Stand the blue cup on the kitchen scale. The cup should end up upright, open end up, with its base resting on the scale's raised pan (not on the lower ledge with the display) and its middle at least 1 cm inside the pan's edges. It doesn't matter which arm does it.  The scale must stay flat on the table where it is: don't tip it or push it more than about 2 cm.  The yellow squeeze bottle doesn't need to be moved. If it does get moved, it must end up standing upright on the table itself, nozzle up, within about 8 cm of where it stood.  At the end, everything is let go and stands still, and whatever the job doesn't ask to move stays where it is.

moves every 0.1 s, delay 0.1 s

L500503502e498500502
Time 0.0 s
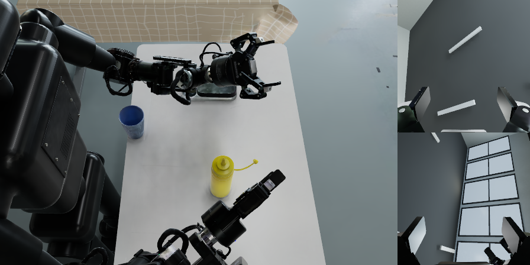C559 R543655324573467559491409461089e440703278 L547651387573440467479435573089e443705430

L499511509500500502500e494502507
L499524518501499505500e487503514
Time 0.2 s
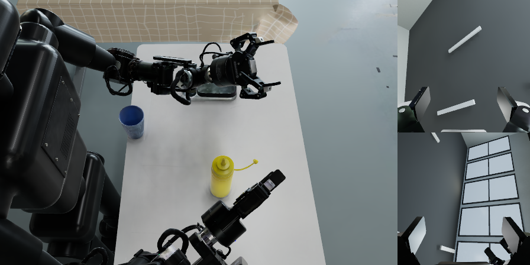C559 R543655324573467559491409461089e440703278 L547652388573440467480436574089e442705430

L496536527502499508500e480504521
L492545533503499510500e473504527
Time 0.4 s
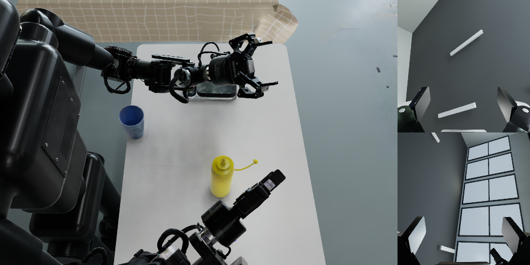C559 R543655324573467559491409461089e440703278 L547657392575443467482434573089e439705433

L488553539503498512500e466501532
L482560543504499514500e461497535
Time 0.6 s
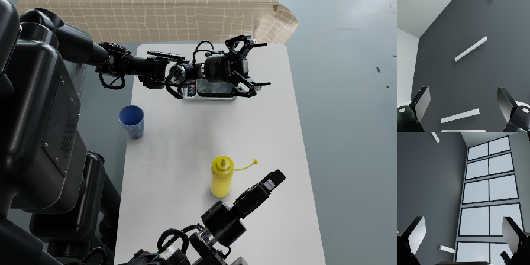C559 R543655324573467559491409461089e440703278 L545667399580449467486432572089e434706439

L475565544504500517500e455492538
L467568545504500519500e451486538
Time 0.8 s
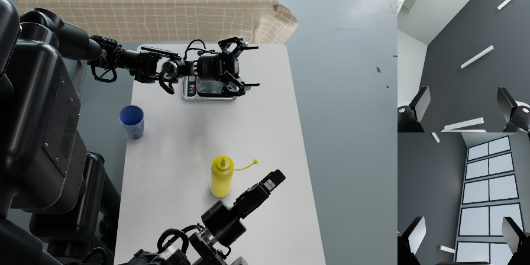C559 R543655324573467559491409461089e440703278 L541679408585458467493430571089e426705446

L459569543504501520500e450478538
L452569541504501522500e450469536
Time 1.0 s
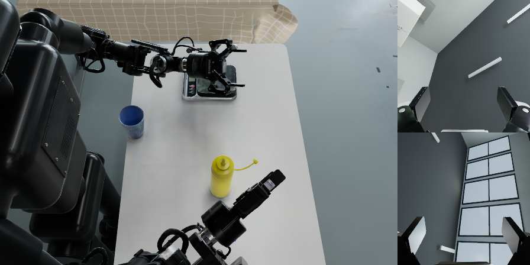C559 R543655324573467559491409461089e440703278 L533692417589471466503428570089e416702454

L446567536504502524500e453461533
L439563531503503526500e458454530
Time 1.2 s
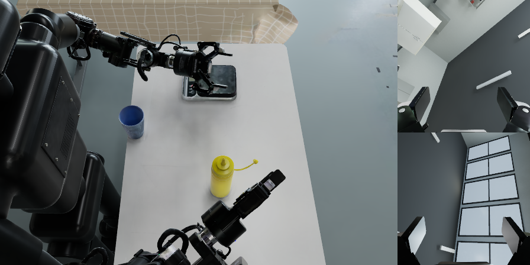C559 R543655324573467559491409461089e440703278 L523705425592485465515429568089e406695461

L434559527501503527500e465447526
L431555522500503528500e474443522
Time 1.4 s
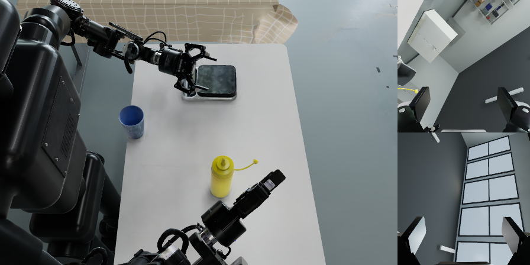C559 R543655324573467559491409461089e440703278 L511717431593503463529432568089e398686466

L429550517500503529500e484442517
L427544512499503529500e493442513
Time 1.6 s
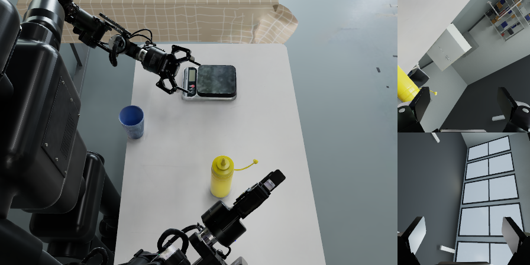C559 R543655324573467559491409461089e440703278 L497728435590520461543440568089e393674470

L427539508498502529500e502445509
L429533505497501528500e510450506
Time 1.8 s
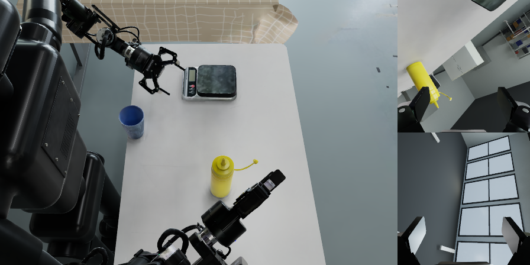C559 R543655324573467559491409461089e440703278 L483736437584537459555451568089e392663473

L431527502496501527500e517456503
L435523500497500526500e521463501
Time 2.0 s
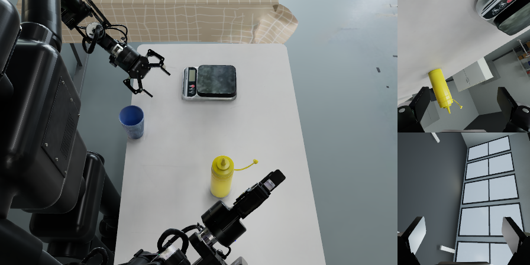C559 R543655324573467559491409461089e440703278 L469742438575551458563464569089e394653474

L441518498497499524500e524469500
L447513496497499521500e524476499
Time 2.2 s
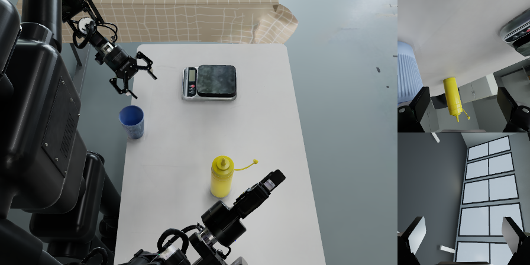C559 R543655324573467559491409461089e440703278 L454746438563564457568481571089e400645474

L454510497497499518500e522482498
L463507497498499515500e519488498
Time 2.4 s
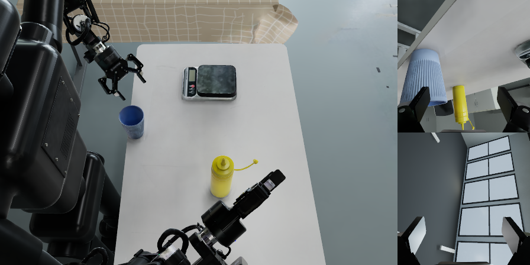C559 R543655324573467559491409461089e440703278 L447748437557570456569489572089e403642474

L473504498499500511500e514491498
L485501498499500506500e508495499
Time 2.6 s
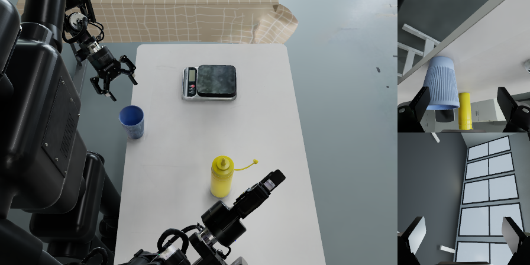C559 R543655324573467559491409461089e440703278 L440749437550574455569496572089e407640474

L493501499499500503500e503498499
L498500499
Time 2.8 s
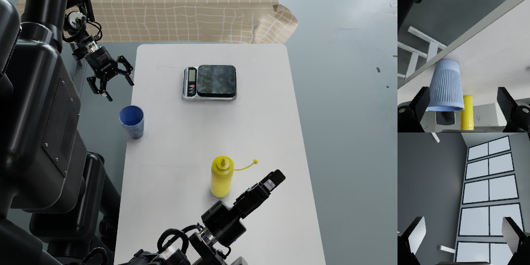C559 R543655324573467559491409461089e440703278 L437749436548575455569499572089e408639473

hold
hold
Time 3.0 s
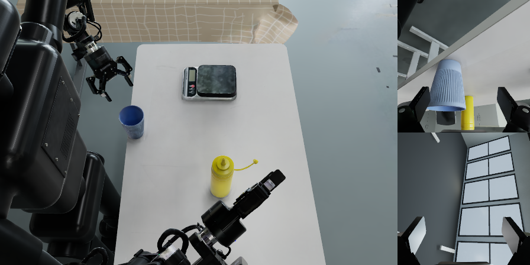C559 R543655324573467559491409461089e440703278 L437749436547576454569500572089e408639473

hold
L505509491498505497500
L509518481495511494500
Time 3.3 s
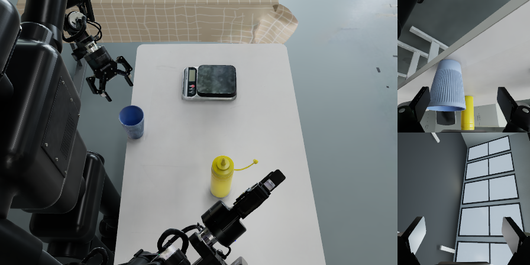C559 R543655324573467559491409461089e440703278 L437750435546575453571501571089e406641474

L517518476493512492500
L520516474492512492500
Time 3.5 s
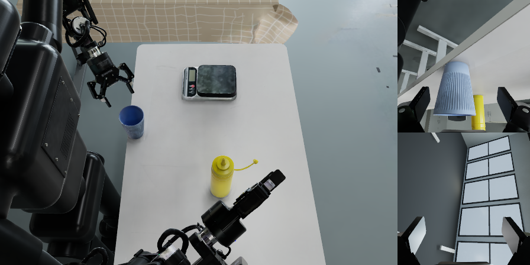C559 R543655324573467559491409461089e440703278 L438754431544572446577501564089e398648474

L519513473492512493500
L516510475493511495500
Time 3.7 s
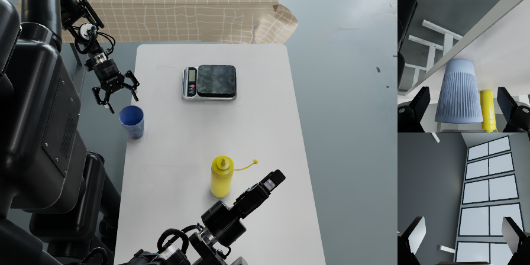C559 R543655324573467559491409461089e440703278 L441757426542566438583500556089e393657473

L512507481495508496500
L510504485496504497500
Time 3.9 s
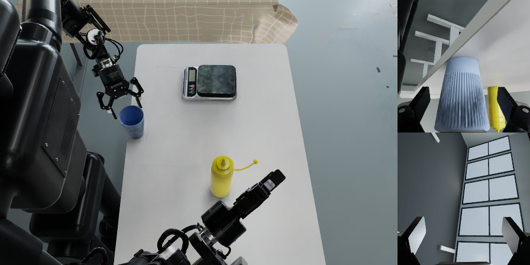C559 R543655324573467559491409461089e440703278 L443759421539562432587500550089e392664473

L508503486496502498500
L507502488496502498500
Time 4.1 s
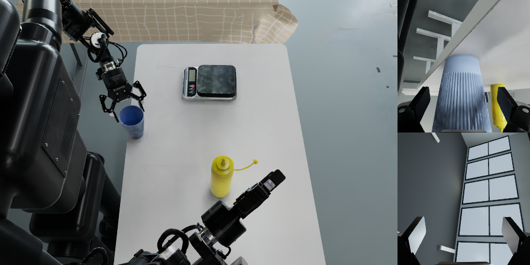C559 R543655324573467559491409461089e440703278 L445760418538560429588500547089e392668472

L505502490497501498500
L504502492e508504501
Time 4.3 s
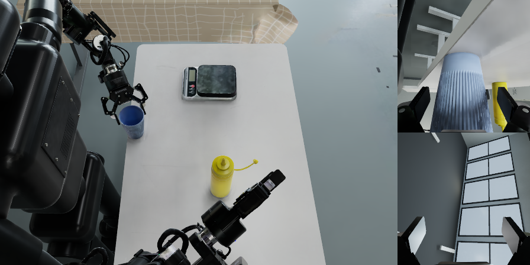C559 R543655324573467559491409461089e440703278 L447760416538557427589500546089e392670471

L503502492498501499500e510503502
L503501493
